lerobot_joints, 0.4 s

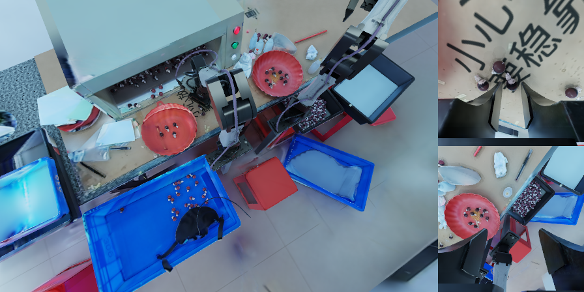R joints -65 85 110 -87 -6 -10, 127 -416 316, 28 -38 -88, -80 -60 0, 87. L joints -8 90 46 -35 -10 -40, 256 144 21, 21 15 -97, 55 -83 -1, 31. Camera -130 302 798, 22 -13 -97, -50 -86 0
{"right_j1.pos": -65.0, "right_j2.pos": 85.2, "right_j3.pos": 110.1, "right_j4.pos": -87.5, "right_j5.pos": -5.5, "right_j6.pos": -10.3, "right_grip.pos": 100, "left_j1.pos": -7.7, "left_j2.pos": 89.5, "left_j3.pos": 45.9, "left_j4.pos": -35.3, "left_j5.pos": -10.5, "left_j6.pos": -40.2, "left_grip.pos": 35}

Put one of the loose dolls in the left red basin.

{"right_j1.pos": -65.0, "right_j2.pos": 85.2, "right_j3.pos": 110.1, "right_j4.pos": -87.5, "right_j5.pos": -5.5, "right_j6.pos": -10.3, "right_grip.pos": 100, "left_j1.pos": -7.1, "left_j2.pos": 89.7, "left_j3.pos": 46.4, "left_j4.pos": -35.3, "left_j5.pos": -10.2, "left_j6.pos": -39.9, "left_grip.pos": 9}
